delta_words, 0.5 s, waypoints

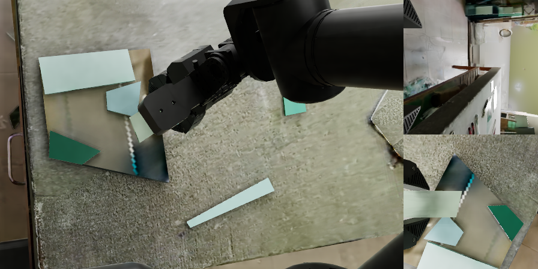R 202 764 205, -8 99 -6, -60 0 80, 44. L -292 770 390, 1 30 95, 100 -1 -1, 108. Camera 845, 32 93 20, 95 -33 0

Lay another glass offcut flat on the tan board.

R left 29 down 15 near 74 cw 42 close 11
